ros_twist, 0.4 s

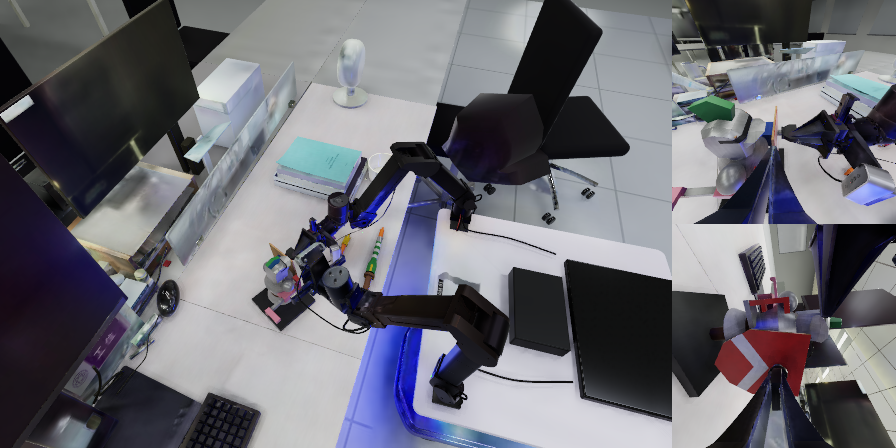R 464 74 123, 47 88 0, 7 -4 100, 10. L 423 142 185, 82 -50 -27, -52 -85 0, 0. Camera 201 627 1023, 16 -60 -79, -97 -26 0

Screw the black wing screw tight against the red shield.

right_twist: {linear: {x: 0.004, y: 0.001, z: 0.010}, angular: {x: 0.96, y: 1.64, z: 0.00}}
right_gripper: {position: 0.000}
left_twist: {linear: {x: 0.000, y: 0.000, z: 0.000}, angular: {x: 0.00, y: 0.00, z: 0.00}}
left_gripper: {position: 0.000}
